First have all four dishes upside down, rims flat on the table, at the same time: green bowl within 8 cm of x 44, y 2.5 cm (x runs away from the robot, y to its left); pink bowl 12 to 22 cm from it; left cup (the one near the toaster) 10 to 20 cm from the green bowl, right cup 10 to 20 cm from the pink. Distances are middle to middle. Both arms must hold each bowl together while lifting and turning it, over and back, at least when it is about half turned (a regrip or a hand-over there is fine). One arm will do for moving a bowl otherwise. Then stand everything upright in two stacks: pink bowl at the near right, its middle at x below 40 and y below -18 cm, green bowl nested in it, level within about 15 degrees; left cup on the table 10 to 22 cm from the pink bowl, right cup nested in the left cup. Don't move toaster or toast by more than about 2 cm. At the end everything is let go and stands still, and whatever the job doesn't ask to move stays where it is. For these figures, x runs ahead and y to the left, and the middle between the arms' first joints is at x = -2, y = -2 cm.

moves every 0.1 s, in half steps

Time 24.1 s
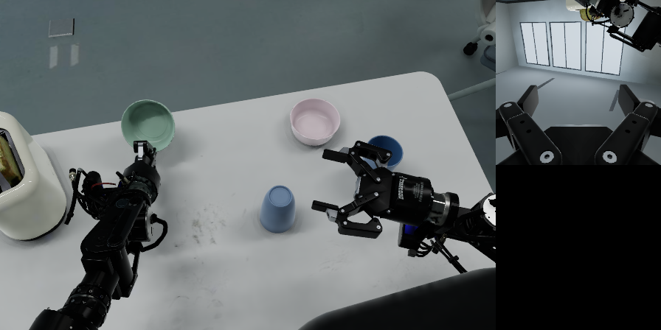C562 R526658324403500525525500597088e630638266 L450714368499553585495415553003e443655257

L529428454531526477498
R498500501e501488511 L543424441536530473498
R487500503e496490514 L552428431534530472498
R475500501502502499500 L555428428534528474498
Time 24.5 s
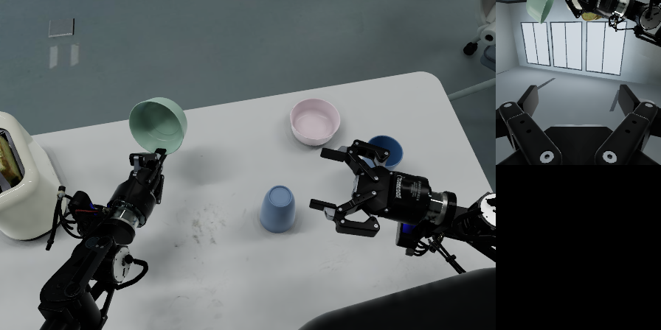C562 R524658325404500527527500596088e629638268 L460697357526527593486406531003e429659241

R451498503 L559428427532526475498
R433498503 L562428425532526475498
R410496505 L564426424532526475498
R397496507499496502500 L562428424530526475498
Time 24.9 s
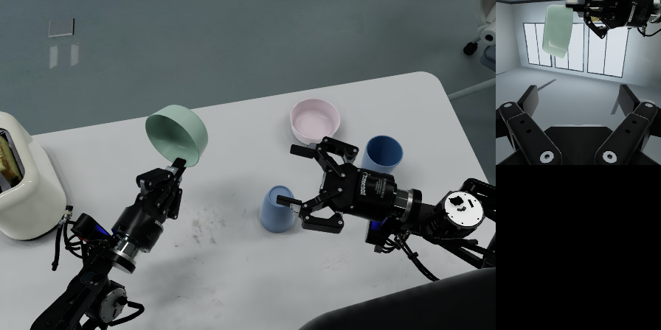C562 R510658326404501527527499596088e622643273 L474681342546498589473404512003e425660231

R395494511 L555438434524522480498
R400496517 L546450446519518482498
R420496514 L531468463514512487498
R437496510 L519482476508508494498
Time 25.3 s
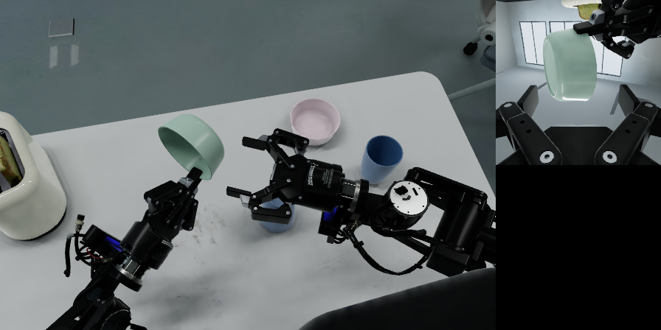C562 R492658330403500526526500597088e609649282 L482671333555481582464407503003e425662227

R458500509 L509492488
R468500504 L505496497e513514489
R483500502 L500502500e513514489
R492500498
